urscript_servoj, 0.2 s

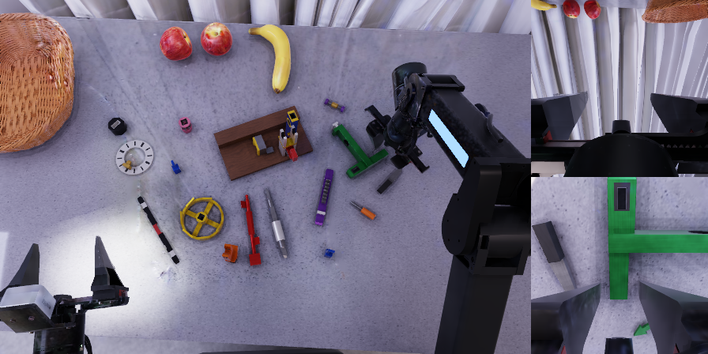R joints -3 143 111 -57 1 56, 471 -275 16, 1 0 -100, 86 51 1, 37. L joints 2 1 0 -1 -3 -1, 243 271 248, 100 9 -2, -9 100 0, 84. Camera 156 -5 766, 34 -1 -94, -3 -100 0
servoj([-0.0586, 2.5000, 1.9306, -0.9877, 0.0250, 0.9778]) # right
rq_move(142) # right
servoj([0.0406, 0.0142, 0.0022, -0.0131, -0.0452, -0.0113]) # left
rq_move(0) # left

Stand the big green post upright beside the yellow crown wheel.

servoj([-0.0587, 2.5066, 1.9299, -0.9863, 0.0252, 0.9778]) # right
rq_move(181) # right
